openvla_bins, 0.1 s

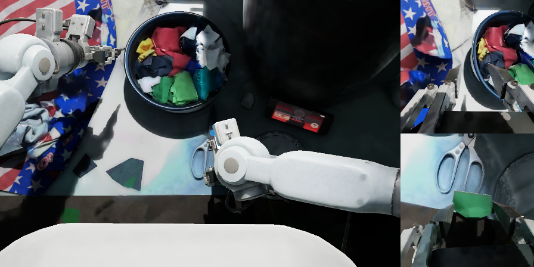R 59 96 1140, -4 15 99, 97 -24 8, 63. L -203 -184 1118, 33 -21 92, 94 14 -31, 42. Camera 1174, 0 -29 -96

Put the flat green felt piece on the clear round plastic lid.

138 125 130 128 128 128 55 133 125 136 125 129 127 101
